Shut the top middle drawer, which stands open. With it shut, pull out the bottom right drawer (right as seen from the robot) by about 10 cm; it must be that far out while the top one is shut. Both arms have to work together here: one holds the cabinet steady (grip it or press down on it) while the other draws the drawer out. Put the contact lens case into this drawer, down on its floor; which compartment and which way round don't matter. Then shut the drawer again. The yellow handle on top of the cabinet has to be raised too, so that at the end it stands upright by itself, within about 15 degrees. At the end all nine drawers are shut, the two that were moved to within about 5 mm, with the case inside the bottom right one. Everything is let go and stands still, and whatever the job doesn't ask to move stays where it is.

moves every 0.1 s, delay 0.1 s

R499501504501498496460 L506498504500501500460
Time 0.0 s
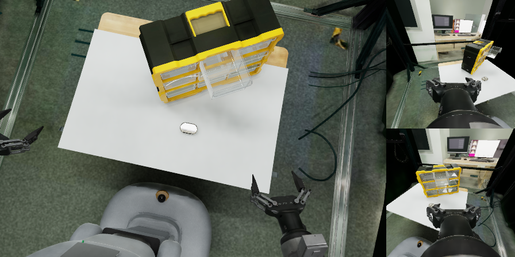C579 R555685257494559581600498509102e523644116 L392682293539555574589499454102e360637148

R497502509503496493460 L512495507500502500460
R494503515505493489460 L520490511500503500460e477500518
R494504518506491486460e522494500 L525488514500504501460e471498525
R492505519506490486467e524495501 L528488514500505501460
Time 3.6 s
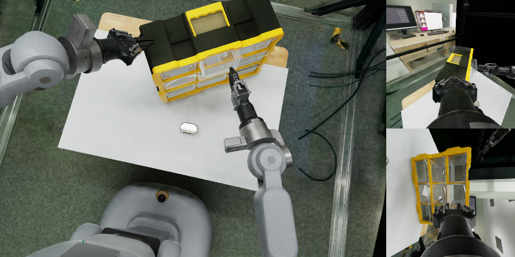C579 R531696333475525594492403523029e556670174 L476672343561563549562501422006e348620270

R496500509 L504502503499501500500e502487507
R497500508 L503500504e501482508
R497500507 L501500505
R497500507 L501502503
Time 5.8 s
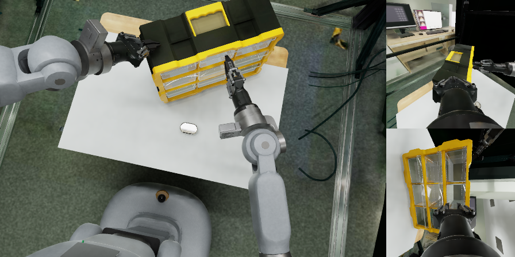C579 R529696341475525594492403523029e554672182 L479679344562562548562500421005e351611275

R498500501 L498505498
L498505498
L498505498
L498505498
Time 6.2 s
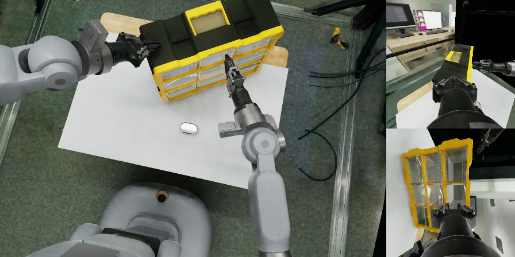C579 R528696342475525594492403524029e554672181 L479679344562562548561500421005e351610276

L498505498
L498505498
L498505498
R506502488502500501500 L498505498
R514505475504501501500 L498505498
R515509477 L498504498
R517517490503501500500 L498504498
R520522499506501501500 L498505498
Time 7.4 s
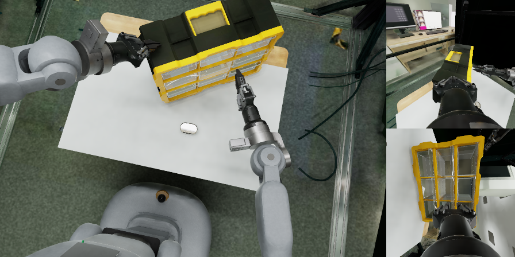C579 R539707336477512597495401511029e553672177 L479679344562562548561500421005e351610276

R521536504503502501500 L498505498
R516526503 L498504498
R517526503501501501500 L498504498
R518526505504501501500 L498505498
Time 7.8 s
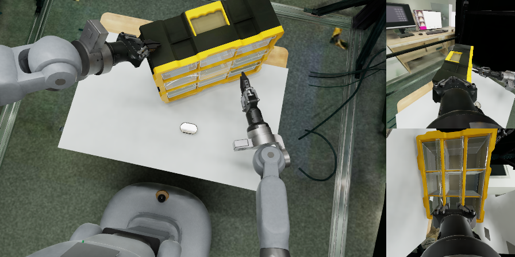C579 R545717337478507597496400506029e552673184 L479679344562562548561500421005e351610276

R520531504502502500500 L498505498
R516527503501501501500 L498504498
R510515502 L498504498
R506512505501501500500 L498505498
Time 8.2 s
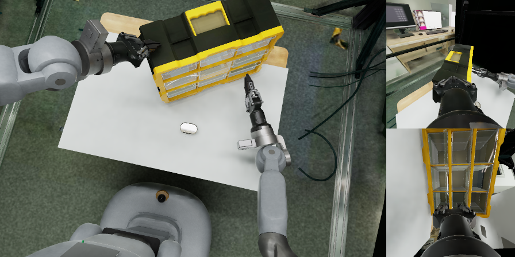C579 R551727339479503598497400503029e550674192 L479679344562562548561500421005e351610276

R502509508 L498505498
R501510509501501500500 L498504498
R502508507 L498504498
R502508506501501500500 L498505498
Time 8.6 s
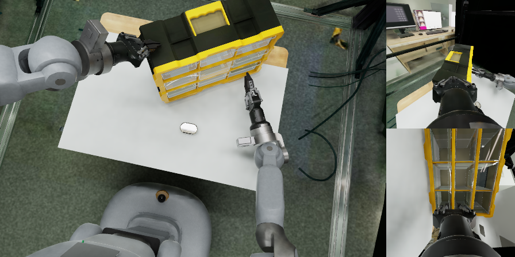C579 R551730342479501598498400500029e549674198 L479679344562562548561500421005e351610276

R503506505 L498505498
R503506504 L498504498
R503505504501501500500 L498504498
R502505505 L498505498
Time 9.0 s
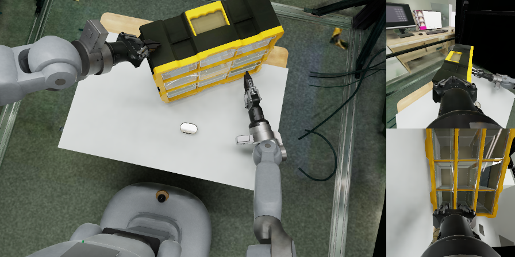C579 R551731344480499598498400498029e547674202 L479679344562562548561500421005e351610276

R501505503 L498505498
R502502500 L498504498
R502501499 L498504498
R502500499 L498505498
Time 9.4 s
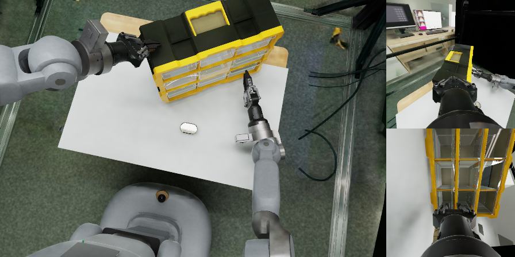C579 R551733345480499598498400498029e547674205 L479679344562562548561500421005e351610276

R502500499 L498505498
R502501499 L498504498
R502501499 L498504498
R502500500 L498505498
L498505498
L498504498
L498504498
L498505498
R500500503 L498505498
R500500506500499501500 L498505498
R499499508 L498506498
R498499508 L498506498
R496500507 L498506498e501490503
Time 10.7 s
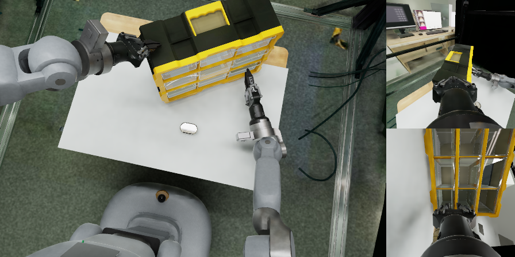C579 R552732347480499598498400499029e547674207 L479679344562562548561500421005e351609276

R496500507 L498507498e501488504
R497500505 L498507498
R498500503 L497507498
R498500501 L497507497
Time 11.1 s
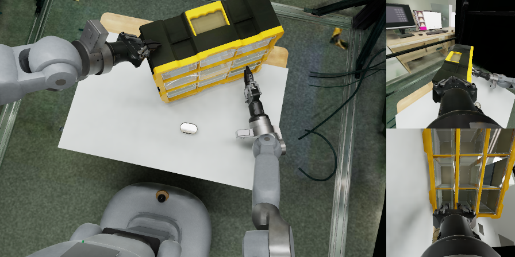C579 R552733349480499598498400499029e546673210 L480679344562562548561500421005e352607277

R497500501 L497507498
R497499501 L497507498
R497499500 L497507497
R498499500 L497507497
L497507497
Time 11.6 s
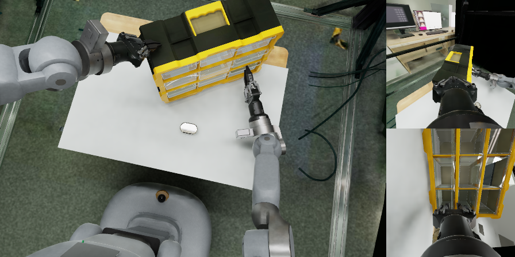C579 R551732349480499598498400498029e546673210 L480679344562562548561500421005e352607277

L497507497
L497507497
R498501501 L497507497
R498500503 L497507497
R499500503 L497507497
R499499502 L497507497
R499499502 L497507497
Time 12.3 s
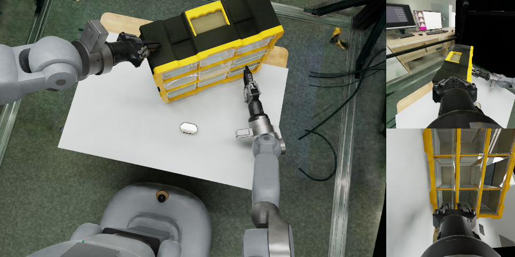C579 R551733350480499598499400499029e546673211 L480679344562561549561500421005e352607277

R499499502 L497507497
R499498501 L497507497
R499499501 L497507497
L497507497
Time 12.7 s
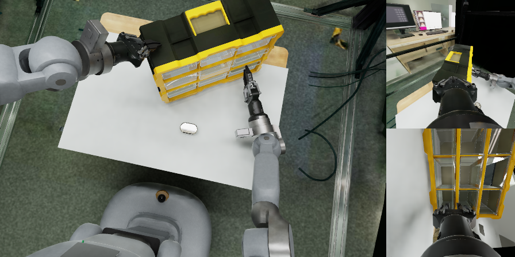C579 R551733350480499598499400499029e546673211 L480679344562561549561500421005e352607277

L497507497
L497507497
L497507497
R500498501500500500471 L497507497
R499497501500500500471 L497507497
R500497500500500500483 L497507497
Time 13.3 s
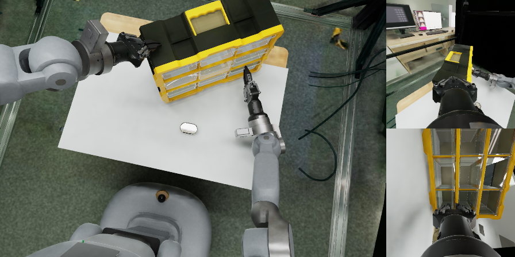C579 R550733350479499598498400499011e546673211 L480679344562561549561500421005e352607277

R501498499500500500490 L497507497
R501499499501500500490 L497507497
R501499500501500501490 L497507497
R504499491 L497507497
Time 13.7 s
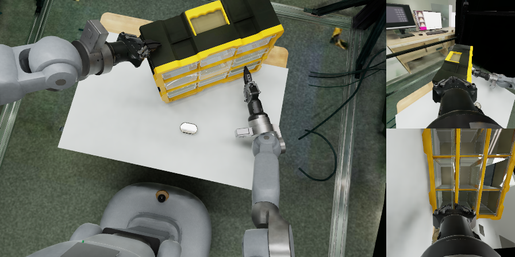C579 R551733350479499598498400499011e546673209 L480679344562561549561500421005e352607277

R507499482 L497507497
R509499475 L497507497
R510499474 L497507497
R510499473 L497507497
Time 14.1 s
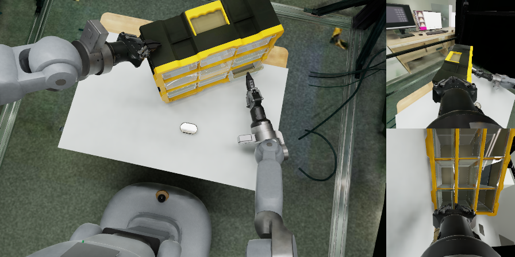C579 R554733342479499598499400499011e549674202 L480679344562561549561500421005e352607277

R510499474 L497507497
R506499484 L497507497
R505499486 L497507497
R506499484 L497507497
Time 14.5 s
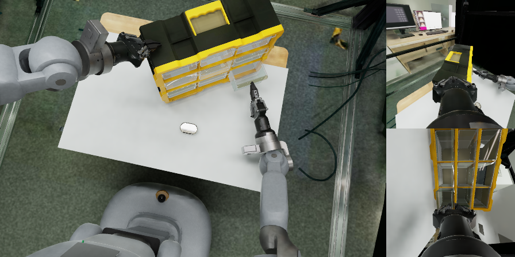C579 R556733334479499598499400499011e551674194 L480679344562561549561500421005e352607277

R506499483 L497507497
R504499489 L497507497
R504499492 L497507497
R504499492 L497507497
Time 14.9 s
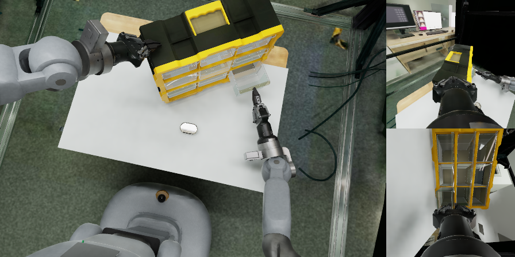C579 R558733330479499598499400499011e552673190 L480679344562561549561500421005e352607277

R503499491 L497507497
R503499492 L497507497
R503499493 L497507497
R503499493 L497507497
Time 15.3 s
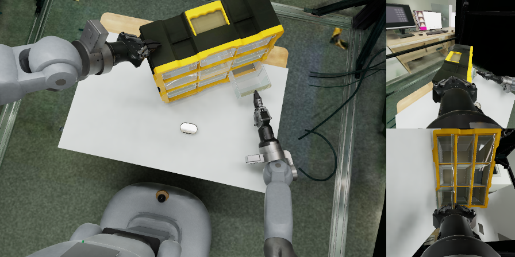C579 R559733327479499598499400499011e553673188 L480679344562561549561500421005e352607277

R503499492 L497507497
R503499495 L497507497
R502499497 L497507497
R501499499 L497507497
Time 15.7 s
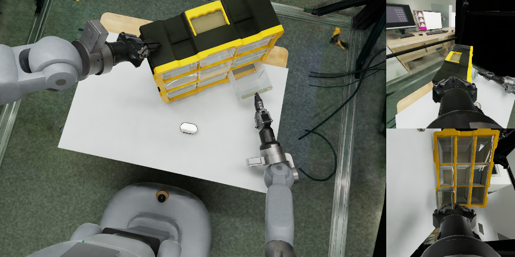C579 R560733325479499598499400499011e554673186 L480679344562561549561500421005e352607277

L497507497
R501499499 L497507497
R501499499 L497507497
L497507497
L497507497
L497507497
R502497486499499498540 L497507497
R503494473497497497540 L497507497
R492495477493494493540 L497507497
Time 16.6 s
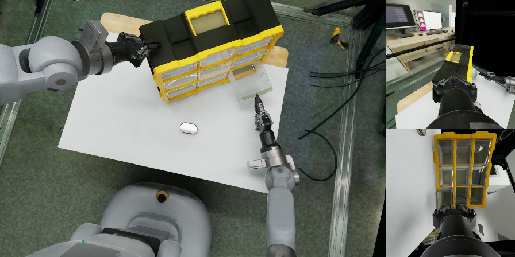C579 R560731320477501597497400500037e556671181 L480679345562561549561500421005e352607277

R480497486489492489540 L497507497
R472492492489490487539 L497507497
R472492493489490487527 L497507497
R472493493489490487512 L497507497
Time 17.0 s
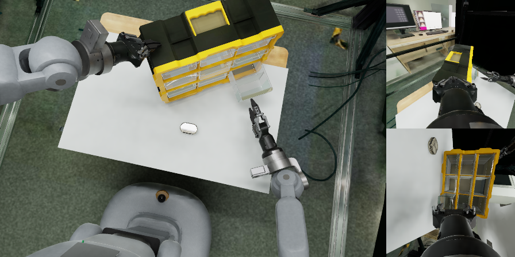C579 R551729316467522592480403516087e563665172 L480679345562561549561500421005e352607277

R470494492489490487500 L497507497
R471495492489490487500 L497507497
R471496492488490487500 L497507497
R472497493488490487500 L497507497
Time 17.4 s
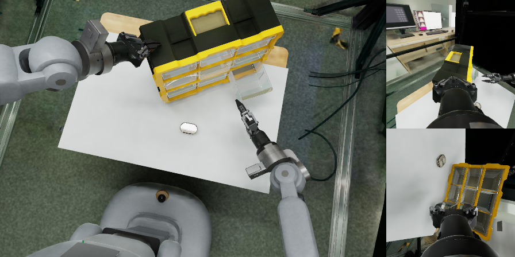C579 R540728312461545580459413528089e570660170 L480679345562561549561500421005e352607277

R472496495489490488500 L497507497
R472499495489490488500 L497507497
R473500494489490488500 L497507497
R474501495489490488500 L497507497
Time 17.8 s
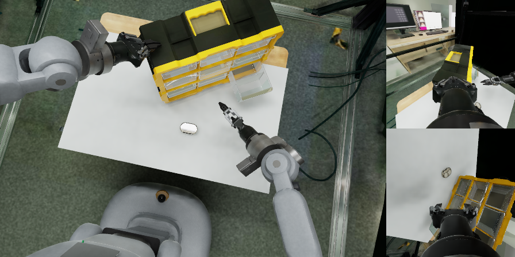C579 R529728309460565565440428535089e573658176 L480679345562561549561500421005e352607277

R474503496489490488500 L497507497
R473504496490490488500e503500534 L497507497
R473506495490490487500e503499538 L497507497
R476508494489490487500 L497507497
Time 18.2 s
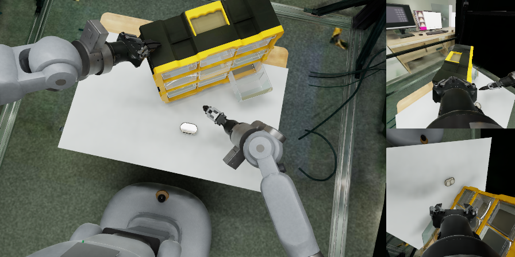C579 R519730306465581547423447535089e572660188 L480679345562561549561500421005e352607277

R474509495488491488500 L497507497
R475511496489491487500 L497507497
R475512496489490488500e491498549 L497507497
R475513495488491488500e491492553 L497507497
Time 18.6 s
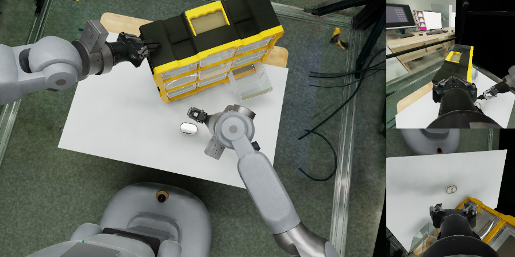C579 R506734303474593527411466530089e567662204 L480679345562561549561500421005e352607277

R482512497489491486500 L497507497
R487508498494494492500 L497507497
R490508498495496494500e494491529 L497507497
R494510496493496491500e495486534 L497507497
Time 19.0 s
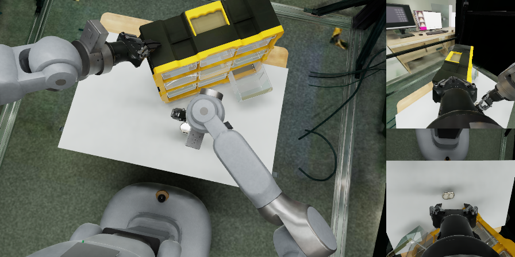C579 R500738301484598514405481524089e562660220 L480679345562561549561500421005e352607277

R492507499494495491500 L497507497
R493506499495497494500 L497507497
R496506498496498495500e495488523 L497507497
R497505498496498495500e500483524 L497507497
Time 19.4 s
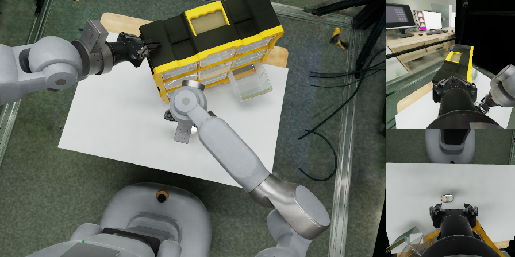C579 R494740300491599506402490520089e559657230 L480679345562561549561500421005e352607277

R501504500497498495500 L497507497
R500504500498498495500 L497507497
R499505498497498496500e497487518 L497507497
R497504498497498496500e498482522 L497507497
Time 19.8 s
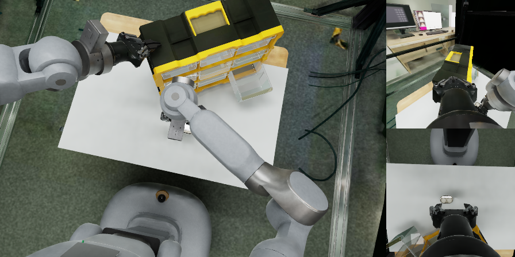C579 R492741299495600501401495516089e557653237 L480679345562561549561500421005e352607277

R505502502499499496500 L497507497
R504501501 L497507497
R505502500e501495504 L497507497
R504502500e501495504 L497507497
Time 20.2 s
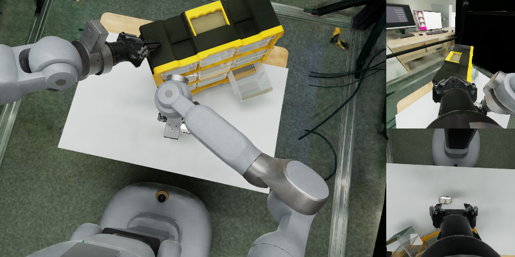C579 R491741300497600500401497514089e557649241 L480679345562561549561500421005e352607277

R506501501 L497507497
R505501500 L497507497
R503501500 L497507497
L497507497
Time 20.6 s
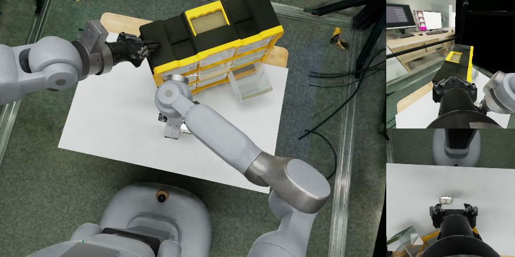C579 R492741300498600500401498515089e557648242 L480679345562561549561500421005e352607277

L497507497
L497507497
L497507497
L497507497
R508506498 L497507497
R516511496500501499500 L497507497
R519519494e511492499 L497507497
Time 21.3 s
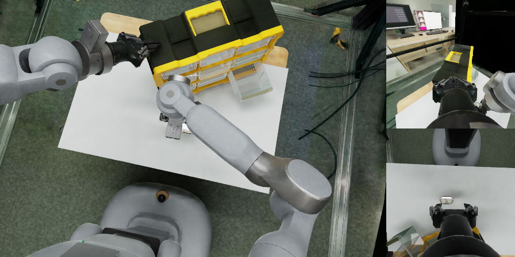C579 R496743300499600500401499516089e559648241 L480679345562561549561500421005e352607277

R513521494e508491502 L497507497
R513518497 L497507497
R510513499 L497507497
R504512498 L497507497
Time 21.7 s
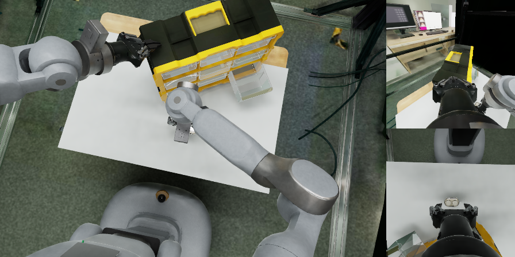C579 R500750299499600500401499516089e561646241 L480679345562561549561500421005e352607277

R501511498e499496504 L497507497
R499510498e499495506 L497507497
R501507501 L497507497
R500506501 L497507497
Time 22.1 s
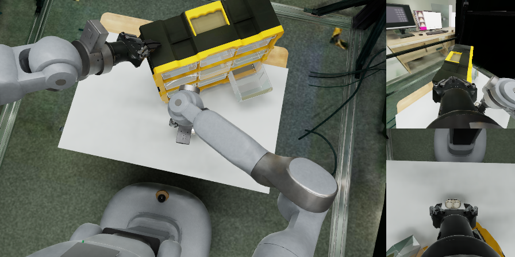C579 R501754298499600500401499516089e560646242 L480679345562561549561500421005e352607277

R499506500 L497507497
R499507499 L497507497
R499507498 L497507497
R499504499e500496504 L497507497
